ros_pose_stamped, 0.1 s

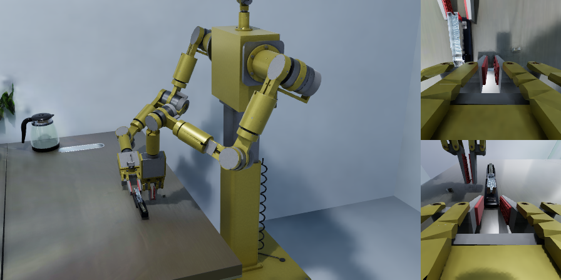R 476 34 17, 5 91 -40, 100 -6 0, 28. L 429 128 28, -3 -30 -95, -100 7 1, 11. Base. Camera 815 1781 872, -33 -88 -34, -94 35 0
right_pose: {position: {x: 0.4759, y: 0.0341, z: 0.0169}, orientation: {x: -0.610, y: -0.574, z: -0.398, w: 0.375}}
right_gripper: {position: 0.0284}
left_pose: {position: {x: 0.4293, y: 0.1277, z: 0.0282}, orientation: {x: 0.675, y: -0.722, z: 0.101, w: 0.113}}
left_gripper: {position: 0.0107}
base: {forward: 0.0000, left: 0.0000, turn_left: 0.000}

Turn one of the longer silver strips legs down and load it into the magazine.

right_pose: {position: {x: 0.4759, y: 0.0342, z: 0.0169}, orientation: {x: -0.610, y: -0.574, z: -0.397, w: 0.375}}
right_gripper: {position: 0.0166}
left_pose: {position: {x: 0.4295, y: 0.1278, z: 0.0263}, orientation: {x: 0.675, y: -0.722, z: 0.099, w: 0.113}}
left_gripper: {position: 0.0046}
